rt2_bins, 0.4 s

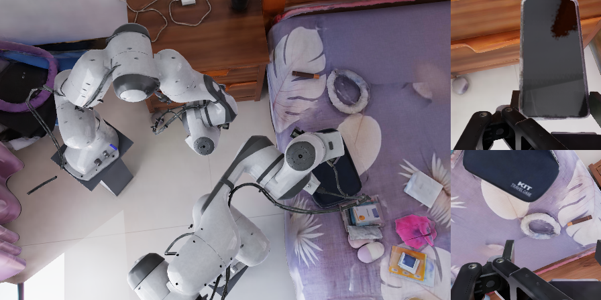R 349 -356 834, 47 1 -88, -1 100 0, 89. L 346 48 404, 51 32 -80, 53 -85 -1, 78. Camera -189 -431 2303, 23 18 -96, 61 -79 0

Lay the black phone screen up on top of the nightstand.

0 128 128 128 128 128 128 0 165 142 182 129 128 93 146
